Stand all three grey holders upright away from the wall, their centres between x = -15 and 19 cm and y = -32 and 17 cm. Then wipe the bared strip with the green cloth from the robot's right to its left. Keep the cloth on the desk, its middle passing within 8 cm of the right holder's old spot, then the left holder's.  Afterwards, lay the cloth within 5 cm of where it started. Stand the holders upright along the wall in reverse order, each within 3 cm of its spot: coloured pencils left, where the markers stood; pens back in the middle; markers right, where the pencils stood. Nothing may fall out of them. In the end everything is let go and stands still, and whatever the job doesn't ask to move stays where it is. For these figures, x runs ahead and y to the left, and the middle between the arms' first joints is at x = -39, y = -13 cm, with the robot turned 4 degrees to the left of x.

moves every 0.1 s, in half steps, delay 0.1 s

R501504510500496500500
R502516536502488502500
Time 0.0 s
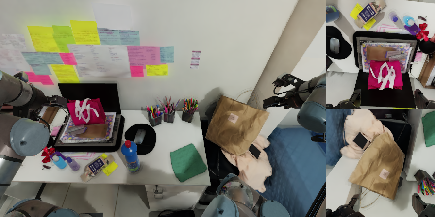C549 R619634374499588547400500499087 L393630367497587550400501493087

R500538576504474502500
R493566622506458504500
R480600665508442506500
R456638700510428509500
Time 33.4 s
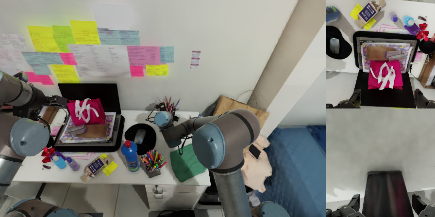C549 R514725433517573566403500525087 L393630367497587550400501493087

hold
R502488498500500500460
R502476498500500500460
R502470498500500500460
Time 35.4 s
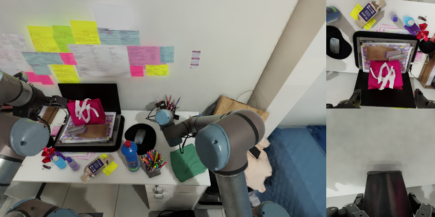C549 R514722432515574566402500522077 L393630367497587550400501493087

R481502373490422501490
R477494342494408502490
R474484324500400502490
R475476318506400502490
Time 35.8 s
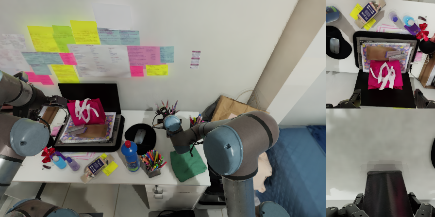C549 R512722419496577564400500494077 L393630367497587550400501493087

R476472330510410503490
R482474365512430503490
R487482407508454502490
R493488444506472500490
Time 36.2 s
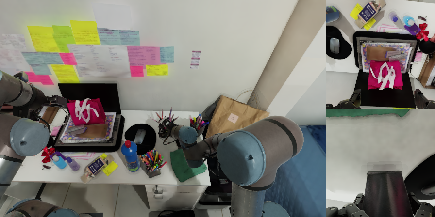C549 R509719400471575560409499458077 L393630367497587550400501493087

R496494470504486500490
R497498484502494500490
R498500492
R498502494
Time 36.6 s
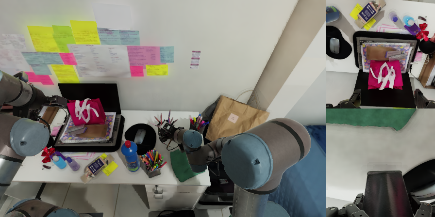C549 R509718395466573559413500450077 L393630367497587550400501493087

R498502496
hold
hold
hold
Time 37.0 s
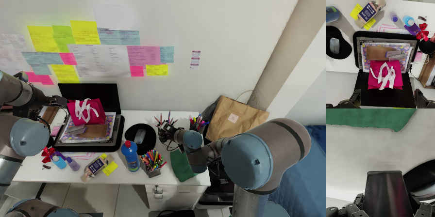C549 R509718394466573559413500450077 L393630367497587550400501493087

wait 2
R500504498498496498490
R497512490496484498490
R489522477494468496490
R484532465494452494490
R479536451494438494490
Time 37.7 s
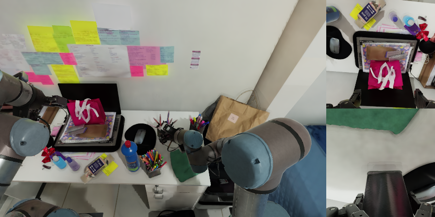C549 R508719393463574556417500445077 L393630367497587550400501493087

R475536440496428496490
R474530434498424500490
R476522434502426504490
R477514441504434508490
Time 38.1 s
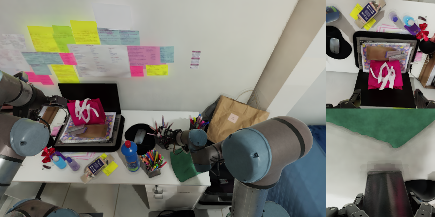C549 R505723386451576542435501424077 L393630367497587550400501493087

R483506455504450508490
R490504469504466506490
R495502482502480504490
R499502490500490502490
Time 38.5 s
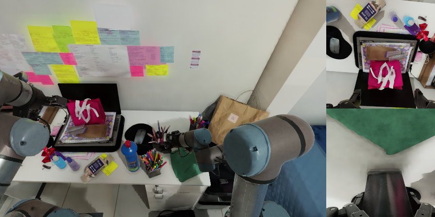C549 R503724381441574531454500411077 L393630367497587550400501493087

R500502496
hold
hold
hold
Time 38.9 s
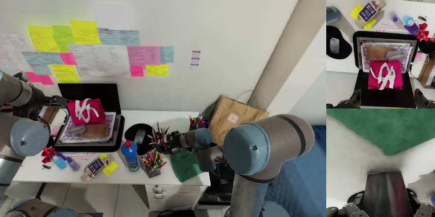C549 R502724379439574529457500409077 L393630367497587550400501493087

hold
hold
R502502500500500500514
R500502500502500500511
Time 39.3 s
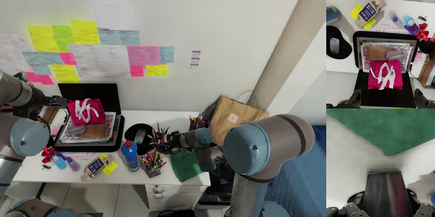C549 R502725379439574528458500409077 L393630367497587550400501493087

R500504500502500500511
R500504500502500500511
R500504500500500500510
hold
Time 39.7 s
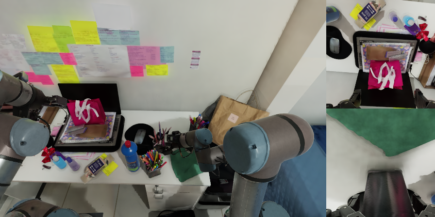C549 R502725380439573529458500409087 L393630367497587550400501493087

hold
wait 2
R504502496500498498500
R519504489503494488500
R539510476505486476500
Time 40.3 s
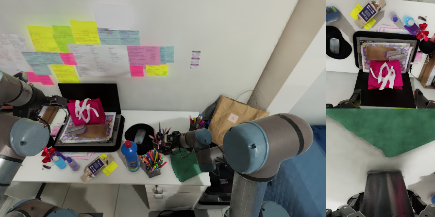C549 R503725379439574528458500409087 L393630367497587550400501493087

R567514458506478462500
R592520435507466450500
R615524415506456440500
R634526394504446434500
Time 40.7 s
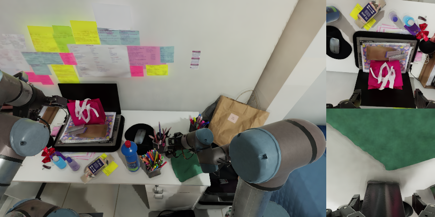C549 R509727375447581525466507406087 L393630367497587550400501493087

R645524378500438432500
R648522368496436434500
R640518370492436439500
R621514383491444449500
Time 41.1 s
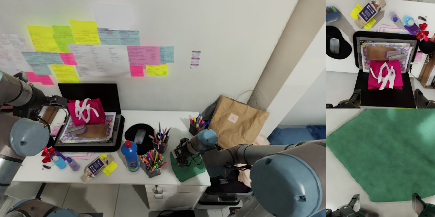C549 R526730361466593516492514401087 L393630367497587550400501493087

R593510409490456463500
R562506440493470476500
R536502464497482486500
R519500481498492492500
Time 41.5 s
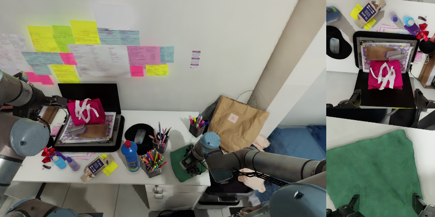C549 R538732350481598507514509401087 L393630367497587550400501493087

R511500491
R504498496
hold
hold
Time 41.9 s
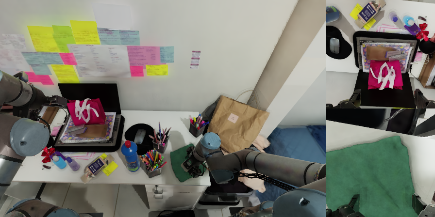C549 R539732348483598506516508402087 L393630367497587550400501493087

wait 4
R509508481502488492500
R531520444507464476500
R544524426510452467500
R540520436508458470500
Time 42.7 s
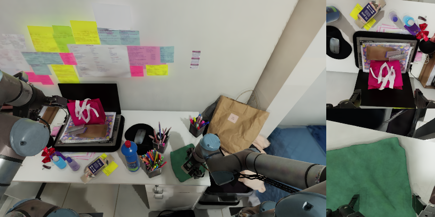C549 R541733346487599506522509403087 L393630367497587550400501493087

R529514454505470478500
R517508475503482488500
R509504486502490494500
R504502492
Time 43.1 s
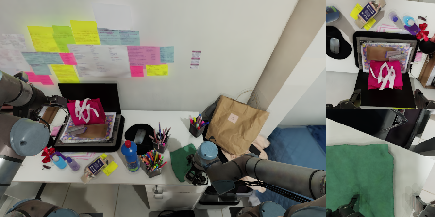C549 R545735339496600508536509407087 L393630367497587550400501493087

R502502496
hold
hold
hold
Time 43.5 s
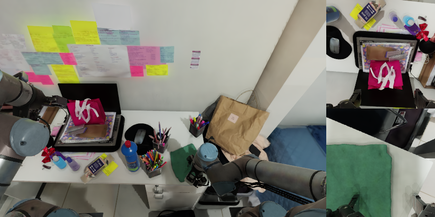C549 R545735339497600508538509408087 L393630367497587550400501493087

hold
hold
R500500500498502500460
R500500500498502500460
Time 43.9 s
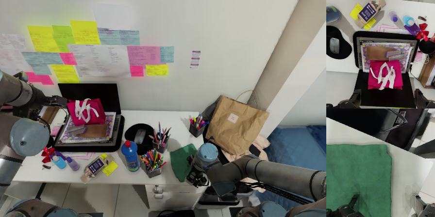C549 R545735339497600508539509408087 L393630367497587550400501493087

R500500500498502500460
hold
R500500502500500500460
R500500502500500500460
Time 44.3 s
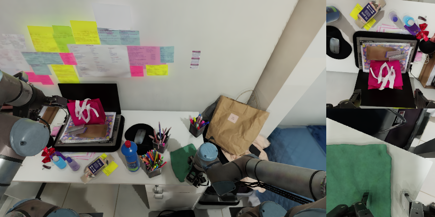C549 R545735338497600508538508408053 L393630367497587550400501493087

R500500500500500500460
R500500500502500500460
R500500500500500500461
R500500498500500500475
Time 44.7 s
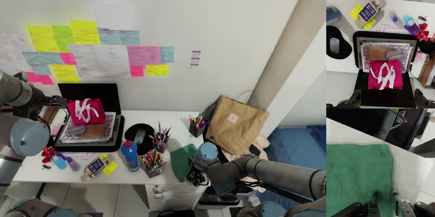C549 R545735339496600508538509408020 L393630367497587550400501493087

R502498496500500500486
R502492494500500500491
R502494496500500500491
R502494496500500500491
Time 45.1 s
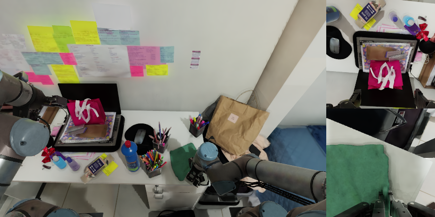C549 R545734339496600508538509408009 L393630367497587550400501493087

R500496498
hold
hold
hold
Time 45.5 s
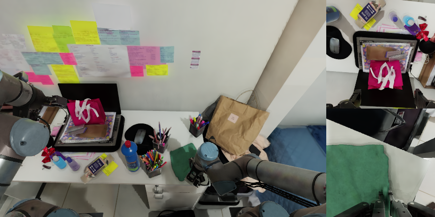C549 R545734338496600508538508408009 L393630367497587550400501493087

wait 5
R498492504500504500491
R491466519500516500491
R482430535500534500491
R473392549500550498491
R469362552500562498491
R471354544500562500491
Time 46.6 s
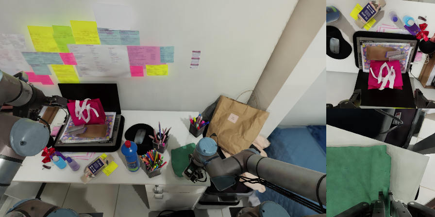C549 R543727342497600508527509404009 L393630367497587550400501493087

R478372533500552500491
R487408519500536500491
R493444510500522500491
R496470506500512500491
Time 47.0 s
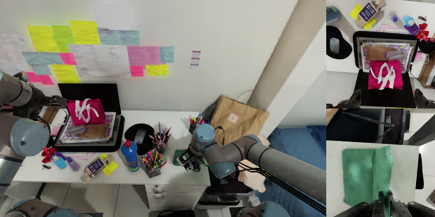C549 R540712346499600509506509401009 L393630367497587550400501493087

R498486502500506500491
R500494502
hold
hold
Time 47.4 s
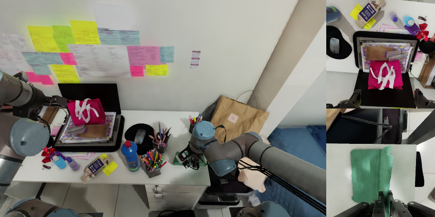C549 R540709347500600509501509400009 L393630367497587550400501493087

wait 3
R500500502500504500491
R500500508500512500491
R497498516498526502491
R496498526496542504491
R494496536494558506491
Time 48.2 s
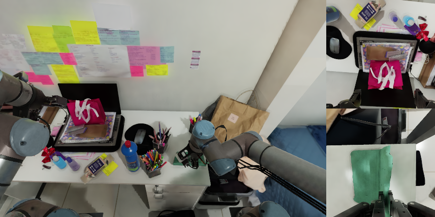C549 R540708348500600509496509400009 L393630367497587550400501493087

R493496544494572506491
R493496550492584506491
R493498556492594506491
R492498560490598505491
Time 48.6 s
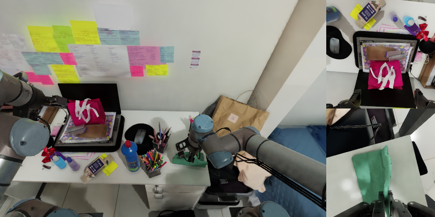C549 R539708353500600506468506405009 L393630367497587550400501493087

R494498560490600505491
R494500560490598505491
R497500556492590504491
R497502550492580504491
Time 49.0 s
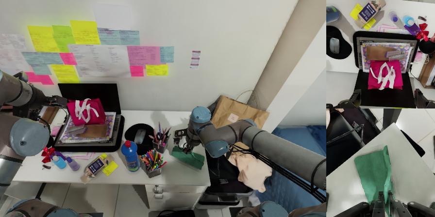C549 R538707360499600502433501426009 L393630367497587550400501493087

R498502542494566502491
R498502530494550502491
R499502520496532500491
R499502510498520500491
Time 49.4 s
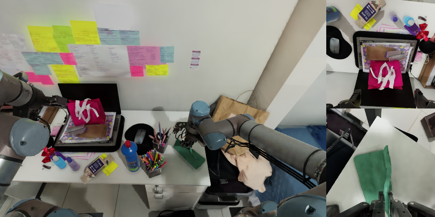C549 R538707365499600500414499448009 L393630367497587550400501493087

R500502504498510500491
hold
hold
hold
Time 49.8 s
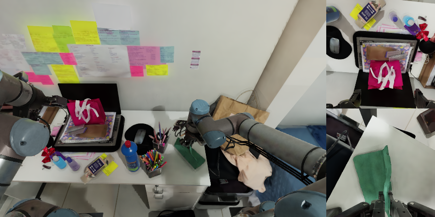C549 R538708366499600499411498454009 L393630367497587550400501493087

hold
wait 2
R493496514
R479486551500504500491
R458476604500508502491
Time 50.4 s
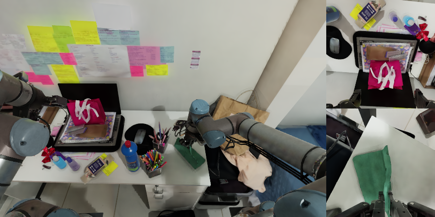C549 R538708367499600499411498454009 L393630367497587550400501493087

R434468662500516502491
R413468711500520504491
R402476745500524504491
R420486696500520504491
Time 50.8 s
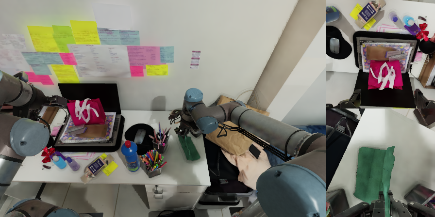C549 R531704384498600499409497459009 L393630367497587550400501493087

R420498698498520504491
R425510688498520504491
R430516676498518502491
R443518645498516502491
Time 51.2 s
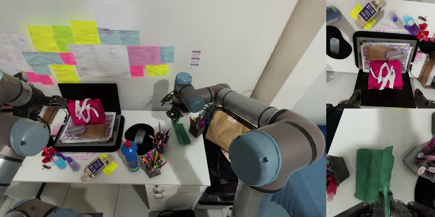C549 R521703408496600499406496467009 L393630367497587550400501493087

R460514598500510502491
R477510559500506500491
R488506529
R495504514
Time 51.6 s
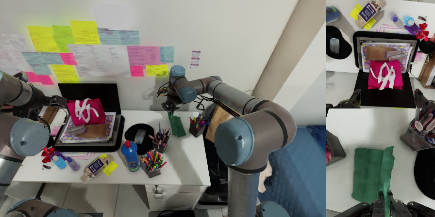C549 R515705422495600498404495472009 L393630367497587550400501493087

R498502506
hold
hold
hold
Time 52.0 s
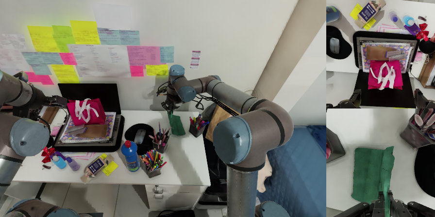C549 R515705424495600498404495472009 L393630367497587550400501493087

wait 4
R500500500500492500491
R500500502500482500491
R500500504502470500491
R502502506502458500491
R502502508504448500491
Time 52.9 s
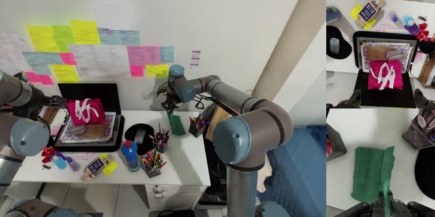C549 R515705424496600498406495467009 L393630367497587550400501493087

R501502510504436500491
R501502512504428498491
R501502514504420498491
R501504514504414498491
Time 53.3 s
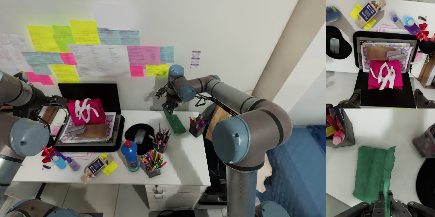C549 R515706425496600499417496444009 L393630367497587550400501493087

R501504514504410498491
R501504514504408498491
R501504512504408496491
R501504512502410496491
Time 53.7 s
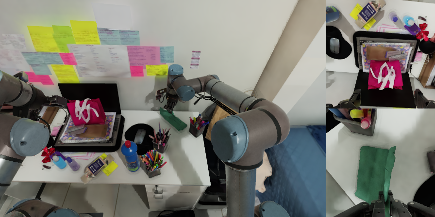C549 R515706426497600499443498418009 L393630367497587550400501493087

R501504512502412496491
R501504512502416496491
R501504512502422498491
R501502510502430498491
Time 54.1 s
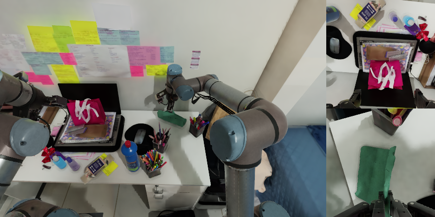C549 R515706428499600500476499403009 L393630367497587550400501493087

R502502508500440498491
R502502508500452498491
R502500506500466498491
R502500504500478500491
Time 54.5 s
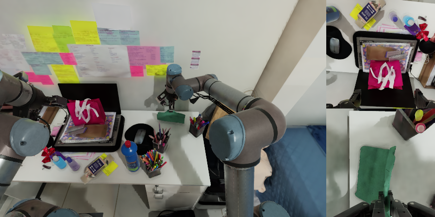C549 R516707428500600500502500400009 L393630367497587550400501493087

R500500502500488500491
R500500502500494500491
hold
hold
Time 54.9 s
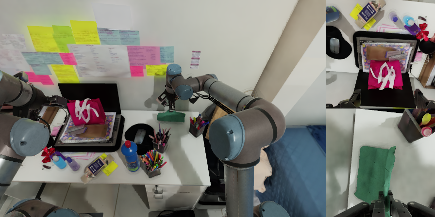C549 R516707429500600500509500400009 L393630367497587550400501493087

hold
hold
hold
R565514514500508500491
R685538525500520500491
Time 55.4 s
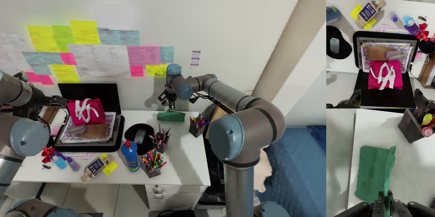C549 R516707429500600500509500400009 L393630367497587550400501493087

R745548526500528500491
R715538521502524500491
R654526509502518500491
R588514501502510500491
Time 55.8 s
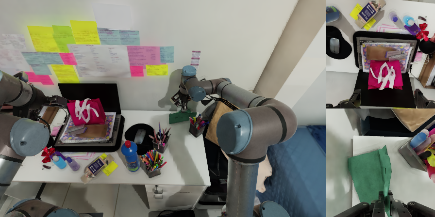C549 R538712432500600499501499400009 L393630367497587550400501493087

R544506501
R522500499
R510498501
R506496500
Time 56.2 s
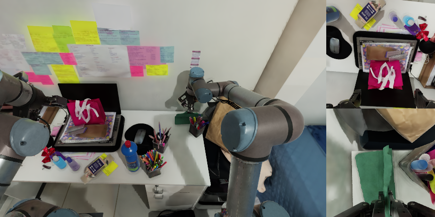C549 R546713432500600500498500400009 L393630367497587550400501493087

R500498500
hold
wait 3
R466498504
R389496514
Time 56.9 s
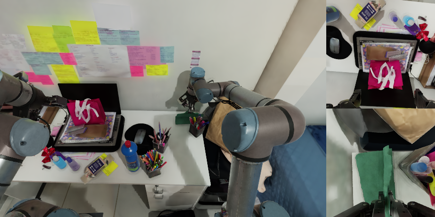C549 R547713432500600500497500400009 L393630367497587550400501493087

R287498516
R195502502
R236502497
R221506476
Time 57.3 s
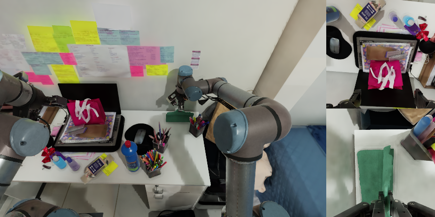C549 R526712434500600501497501400009 L393630367497587550400501493087

R301508474
R331508470
R389508477
R431506484
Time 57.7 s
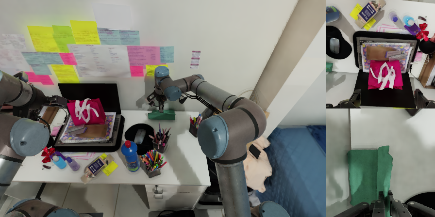C549 R499712432500600501497501400009 L393630367497587550400501493087

R462506492
R482506495
R492504498
hold
